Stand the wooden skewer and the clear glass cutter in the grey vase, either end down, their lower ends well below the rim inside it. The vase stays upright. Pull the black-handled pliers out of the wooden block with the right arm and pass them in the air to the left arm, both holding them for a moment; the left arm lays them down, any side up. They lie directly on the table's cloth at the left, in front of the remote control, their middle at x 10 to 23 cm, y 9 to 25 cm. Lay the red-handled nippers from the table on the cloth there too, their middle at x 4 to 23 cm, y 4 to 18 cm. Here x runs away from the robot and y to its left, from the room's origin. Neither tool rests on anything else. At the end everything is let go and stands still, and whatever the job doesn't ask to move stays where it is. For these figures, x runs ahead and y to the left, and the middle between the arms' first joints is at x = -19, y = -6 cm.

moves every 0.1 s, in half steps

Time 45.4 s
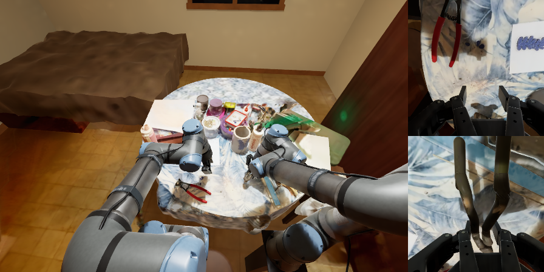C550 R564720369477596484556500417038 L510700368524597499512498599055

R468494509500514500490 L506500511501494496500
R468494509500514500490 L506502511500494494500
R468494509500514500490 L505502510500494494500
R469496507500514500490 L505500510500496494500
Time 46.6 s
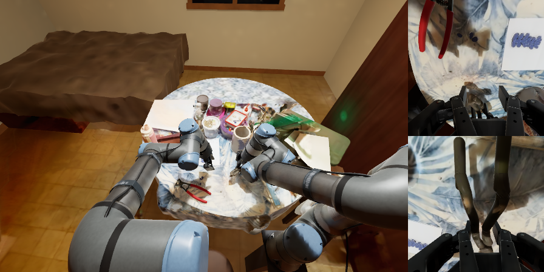C550 R547717373474596491532500405038 L513701374533594501502498600055

R468496509500514500490 L505502510500494494500
R469496507500514500490 L506500511501496496500
R468496509500514500490 L505502510500494494500
R468496509500514500490 L505502510500494494500
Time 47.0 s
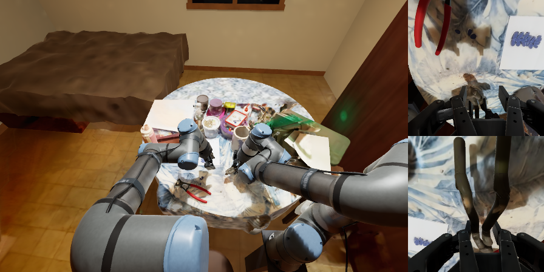C550 R541716374473596494524500403038 L514701375536593502498498600055

R471496509500514500490 L505502510500494494500
R482498505499508499490 L503502505
R482498505499508499490 L503502503
R482498505500508500490 L500500503
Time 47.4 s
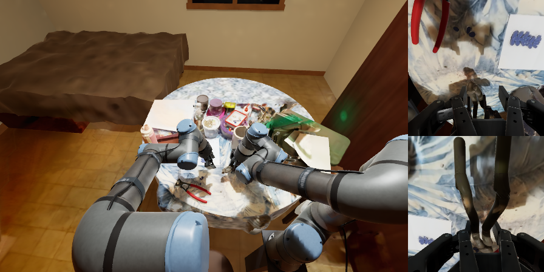C550 R538716375473596495518500402038 L514701376537593503496498600055

R479498505500510500490
R482498505500508500490
R483500504500508500490
R483498504500508500490
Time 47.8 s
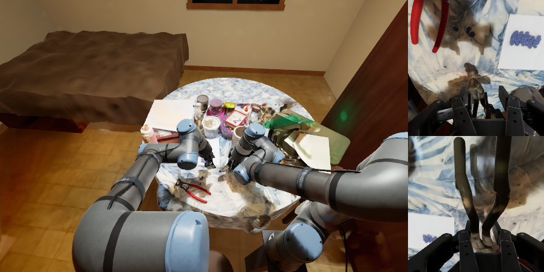C550 R534715376473596497512500401038 L514701376537593503496498600055

R485498505500506500490
R486500504499506499490
R489500503
R489500503500506500490
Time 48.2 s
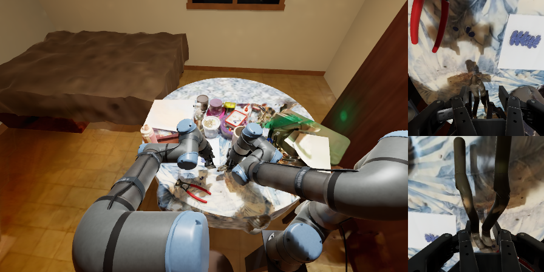C550 R532715376473596497509500400038 L514701377537593503496498600055

R489498503
R489500503500504500490
R492500500500504500490
R493500502
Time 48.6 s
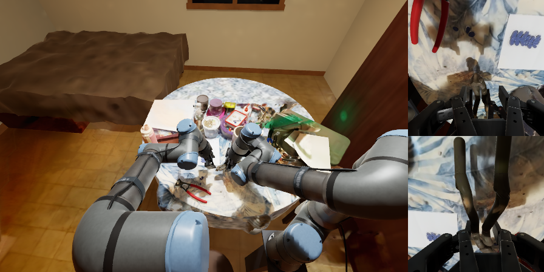C550 R530715377472596498506500400038 L514701377537593503496498600055

R493500502
R495500503500502500490
R495500503
R493498502500504500490
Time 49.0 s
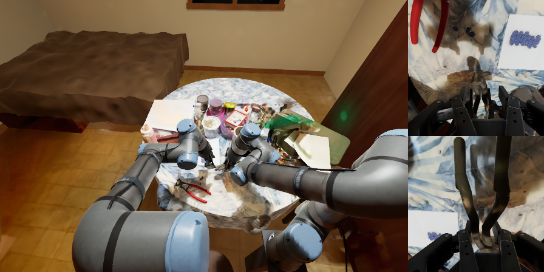C550 R530715377472596499504500400038 L514701377537593503496498600055

R493500502
R493500502
R495500503500502500490
R493498502
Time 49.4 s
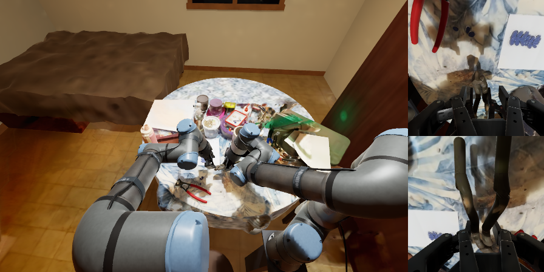C550 R529715377472596499503500400038 L514701377537593503496498600055

R492498503500504500490
R493500502
R495500503
R496500502
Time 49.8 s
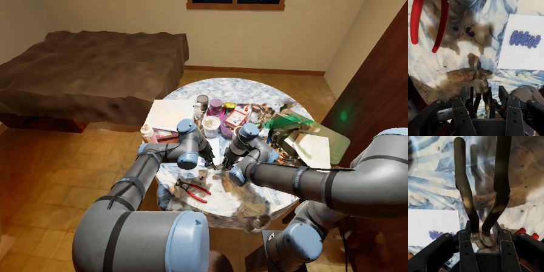C550 R528714378472596500502500400038 L514701377537593503496498600055

hold
hold
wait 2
L504508501
L507516501
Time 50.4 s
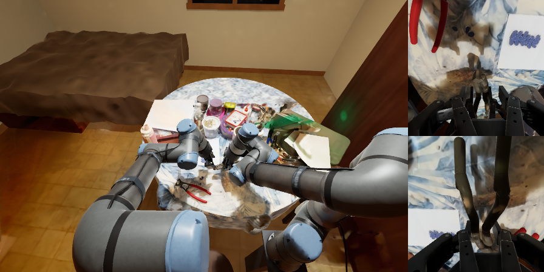C550 R527714378472596500502500400038 L514702377537593503496498600055

L511522499
L510522498
L510522498
L510522498
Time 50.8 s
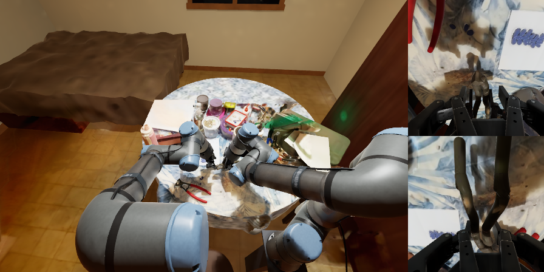C550 R527714378472596500502500400038 L516706377538593503496498600055

L507516498
L505514497
L505514497
L505516497
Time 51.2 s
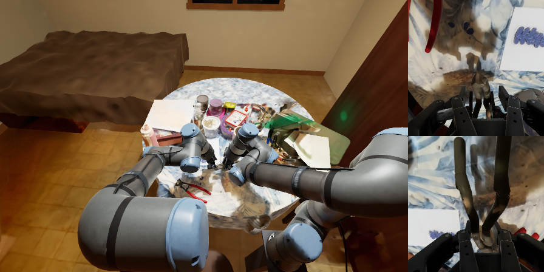C550 R527714378472596500502500400038 L517708377538593503496498600055

L505514497
L504514498
L505514497
L504512498
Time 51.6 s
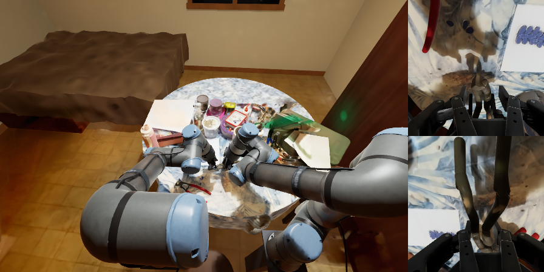C550 R527714378472596500502500400038 L518710377538593503496498600055

L504510498
L504510498
L504510498
L503510497500498500500
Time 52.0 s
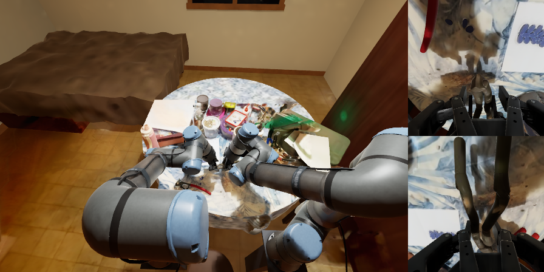C550 R527714378472596500502500400038 L519712377538593503496498600055

L501508499
L503508497
L503506497
L503506497
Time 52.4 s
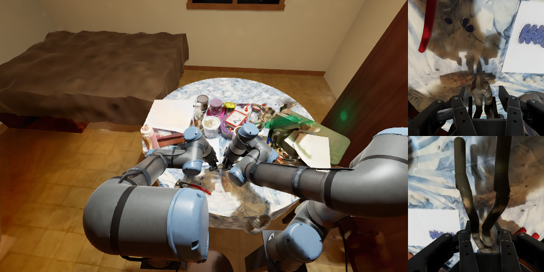C550 R527714378472596500502500400038 L519713377538593504495498600055

L501506499
L501506499
L503506497
L503506497
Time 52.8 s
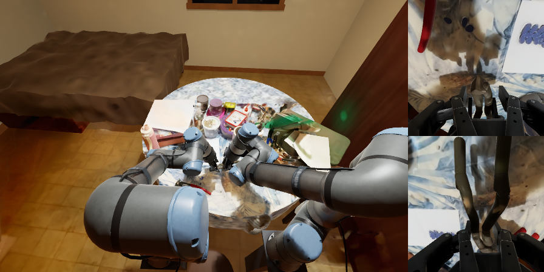C550 R527714378472596500502500400038 L520714377538593504495498600055

L503508497
L501508499
L503506497
L501506499
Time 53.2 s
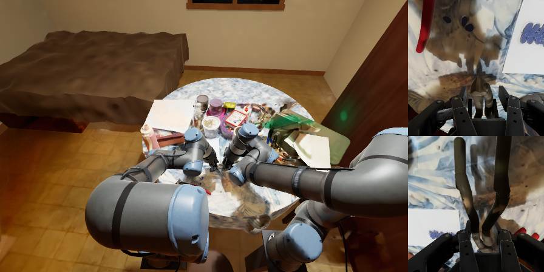C550 R527714378472596500502500400038 L520715377538593504495498600055

L501504499500500500460
L501504499500500500460
L500502497500500500460
L500500497500500500462
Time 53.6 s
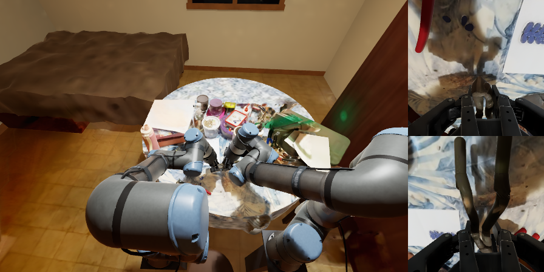C550 R527714378472596500501500400038 L520715377538592504495498600032

L500500497500500500468
L500500497500500500468
L501500499500500500468
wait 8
R500500500500502500517
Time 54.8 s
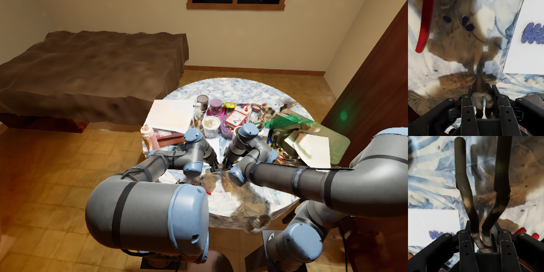C550 R527714378472596500501500400038 L520715377538593504495498600032

R500500500500502500517
R500500500500502500517
R501500501500500500511
hold
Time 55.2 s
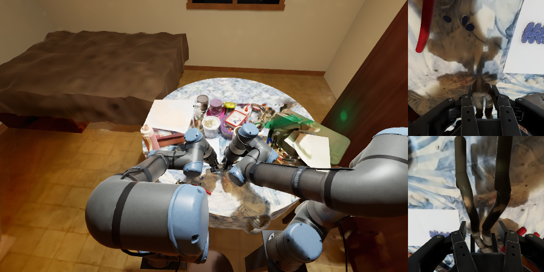C550 R527714378472596500501500400055 L520715377538593504495498600032

hold
hold
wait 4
R503494500
R506488500
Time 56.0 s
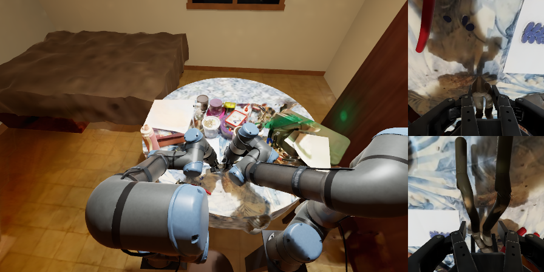C550 R528714378472596500501500400055 L520715377538593504495498600032

R508478500
R510472501
R508476500
R511476499 L489502501
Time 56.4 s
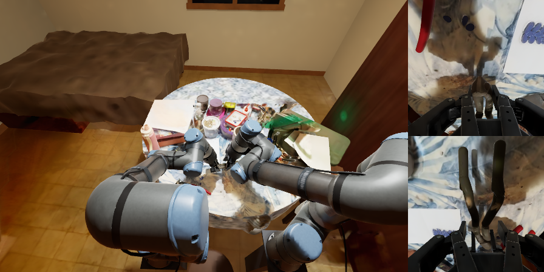C550 R529710378472596500501500400055 L520715377538593504495498600032

R514476499501496499500 L480504501
R510480501 L482504502
R511484499501494499500 L482504502
R515486498503492500500 L476504503
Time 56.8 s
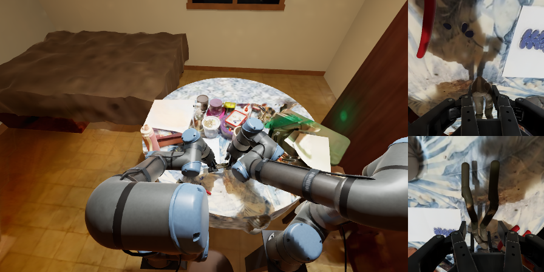C550 R532707377473596499503500400055 L517716377538593504495498600032

R525488496505488497500 L468506503
R527494494505484497500 L468506503
R531500493505482494500 L469506502
R531502493507478495500 L469506502500502500490
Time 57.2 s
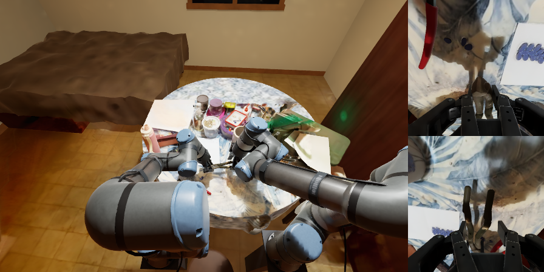C550 R536705377476597500513503401055 L511717378538593504495498600032

R532506491508478494500 L469506502
R532506491507478495500 L468506503
R531506490505478494500 L468506503
R531504490505478494500 L469506502
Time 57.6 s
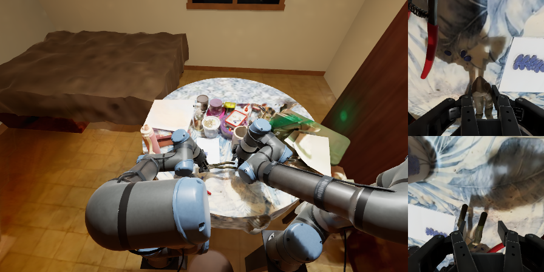C550 R542706375479598501527507404055 L506718378538593503496498600031

R532506491508478494494 L469508502
R532506491508478494494 L469506502
R532506491508478494494 L468506503497502500490
R532504491507478495500 L468506503
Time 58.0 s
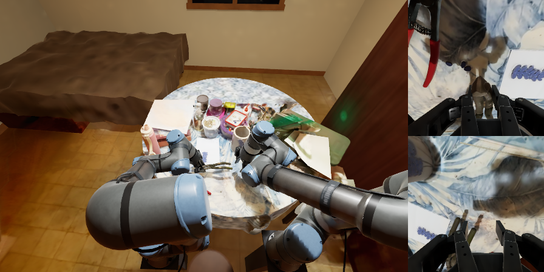C550 R548707373482598503541510409049 L500719378538592502497499600031

R532504491507478495500 L468506503
R531506493507478495500 L468506503
R531506493507478493500 L467508500
R532506491505478494500 L468508503
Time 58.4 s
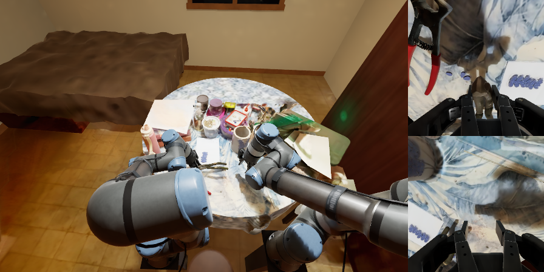C550 R553708372485599505553512416049 L494720379538592502497499600031

R532504491505478494500 L469508502
R531506490507478495500 L469506502
R532506491508478494500 L467508500
R532506491508478494500 L466508502
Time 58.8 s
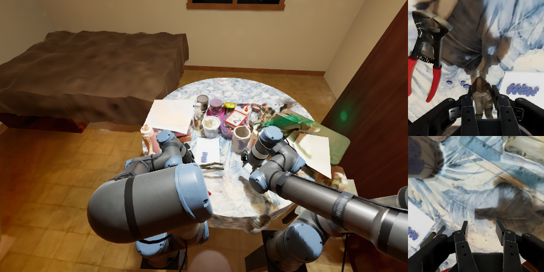C550 R559709370488599507565513425049 L489722379538593502497499600031

R531504493507478495500 L466508502
R531504493507478495500 L469506502
R531504493507478495500 L469506502500502500490
R532506491508478494500 L469508502
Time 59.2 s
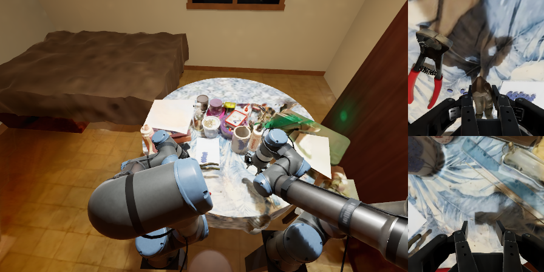C550 R565710369490599509575514435049 L483723380538592502498499600031

R531506490508478494500 L466508502
R531506493508478494500 L468508503
R531504493507478495500 L468506503
R531506493505478494500 L468506503
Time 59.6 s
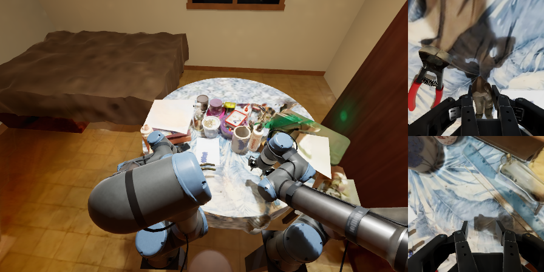C550 R570711367492599513584514447049 L477724380538592502498499600031

R531504493505478494500 L468506503499502501490
R531506493508478494500 L468508503
R532506491507478495500 L468508503
R531506490507478495500 L466506502
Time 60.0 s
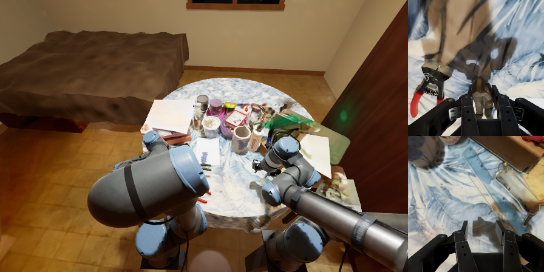C550 R576712366493599516591512460049 L472725380538593501499500600031

R531504493505478494500 L469506502
R531504493508478494500 L470506503
R531506493508478494500 L472508502
R532506491508478494500 L470508503
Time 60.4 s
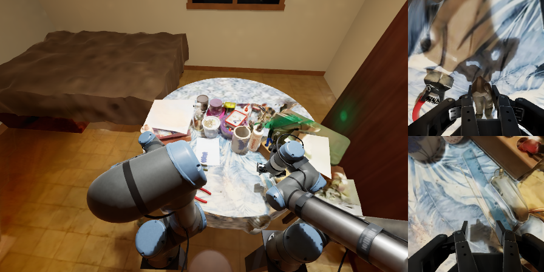C550 R581713365495598519596510474049 L467726381538593501499500600031

R531506493507478495500 L475510501
R531504493507478495500 L476510503
R529506491507478495500 L477510501
R529504491507478493500 L477510501
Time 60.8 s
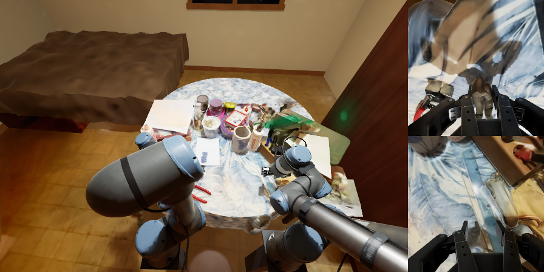C550 R587714363495597523599508488049 L463728381538593501499500600031

R531506493507478493500 L477510501
R531504493507478495500 L480512501
R532506491507478495500 L480510501
R529504491507480495500 L483510501
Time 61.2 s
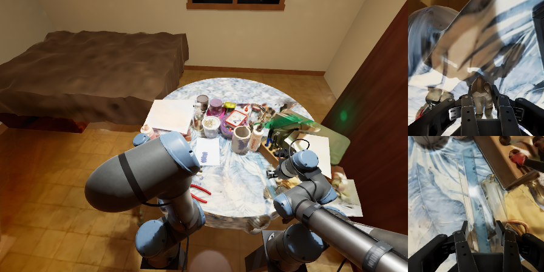C550 R592715362495596526600505502049 L459730381538593501499500600031

R518504495504486496500 L487506502
R517504496505488497500 L493504502
R517504496504488498500
R521504495505486497500
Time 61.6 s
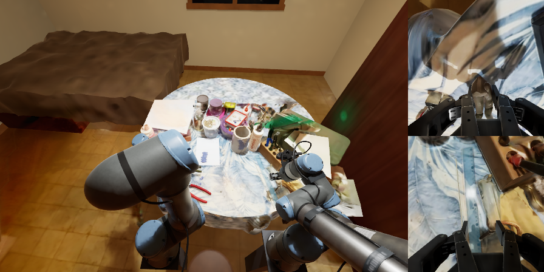C550 R596715361495596529599502510049 L458731381538593501499500600031

R518506495503488497500
R515508495503490497500
R514508496501492499500
R511508497501494499500
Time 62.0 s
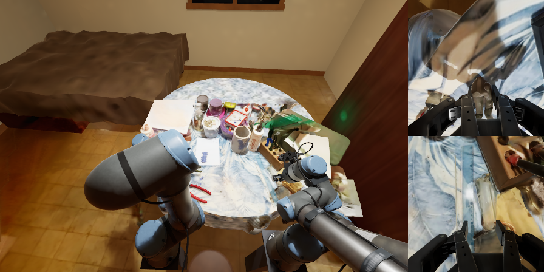C550 R599716360494595530599501516049 L458731381538593501499500600031

R510508498
R507510498
R507510498
R507510498
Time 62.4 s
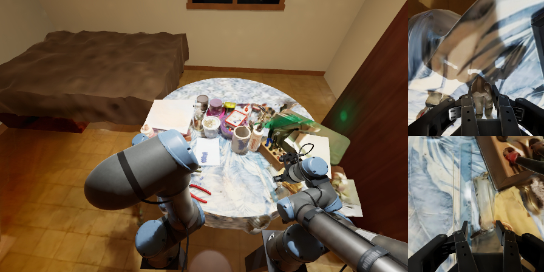C550 R600718360494595530599500517049 L458731381538593501499500600031

R507508498501498499500
R506508500
R504506498
R503504500
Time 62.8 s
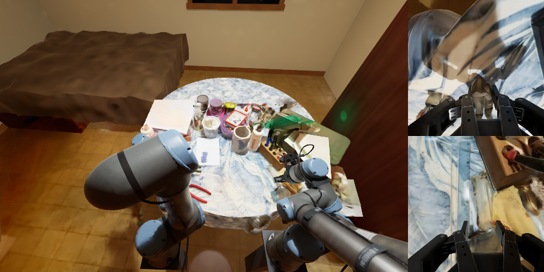C550 R601719360495595530598500518049 L458731381538593501499500600031

R504504498
R504506498
R504506498
R501506499
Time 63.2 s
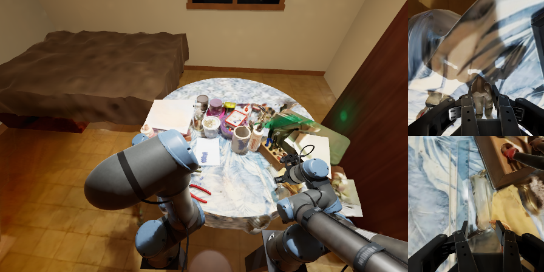C550 R601720360495595530598500518049 L458731381538593501499500600031

R503506500
R503506500
R504506498
R503506497
